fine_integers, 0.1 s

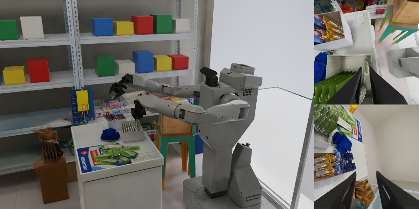R 751 -332 243, 70 57 -44, 60 -13 79, 51. L 613 -139 112, -2 -53 -85, -99 11 -5, 19. Base. Camera 1104 1664 904, -32 -88 -34, -94 34 0
75091,-33201,24314,16043,19265,15387,5070,61273,-13860,11247,17944,-20248,5625,1912,0,0,0

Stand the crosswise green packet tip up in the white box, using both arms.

75088,-33201,24331,16036,19265,15388,5060,61089,-13716,12166,17872,-20303,5535,1967,0,0,-2
